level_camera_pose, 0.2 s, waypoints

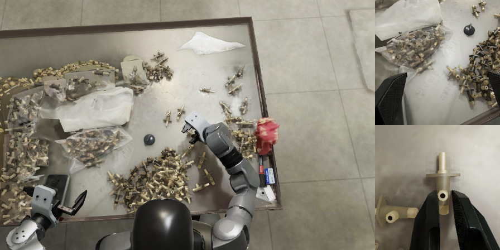R 14 970 280, -42 88 23, 65 11 75, 12. L -327 780 79, 28 60 75, 95 -3 -33, 82. Camera 985, -1 95 31, 100 1 0
R504742320458588523565511575012 L418695270528560575595497467082

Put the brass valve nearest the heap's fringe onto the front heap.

R504737320458588522564512575000
